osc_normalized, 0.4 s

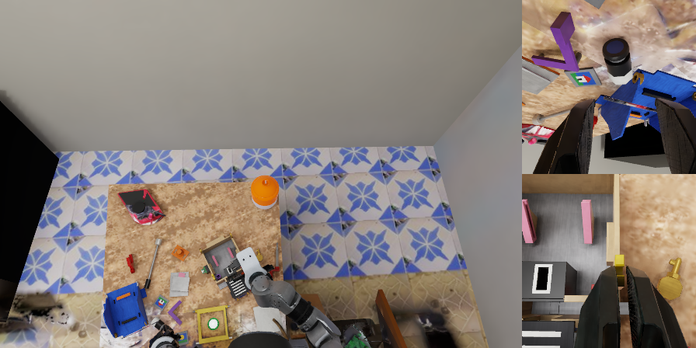R 313 37 61, 63 31 -71, 46 -89 2, 5. L 117 267 75, 40 34 -85, -69 72 -4, 37. Camera 73 13 1146, 44 -3 -90, -3 -100 2

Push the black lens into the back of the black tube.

[0.061, 0.072, -0.002, -0.001, 0.007, 0.253, 1.00, 0.003, 0.000, 0.002, 0.003, -0.003, 0.000, 0.08]
